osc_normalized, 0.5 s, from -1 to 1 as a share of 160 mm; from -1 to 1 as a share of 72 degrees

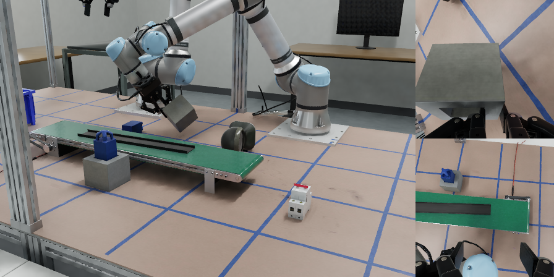R 492 -216 445, 29 3 -96, 8 -100 0, 74. L 291 -93 89, -43 37 -82, 64 -52 -57, 22. Camera 1584 780 505, -83 -45 -32, -48 88 0

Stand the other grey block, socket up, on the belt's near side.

[-0.245, 0.002, -0.482, 0.000, 0.000, 0.000, -0.69, 0.487, 0.220, 0.059, -0.439, 0.273, -0.288, 1.00]
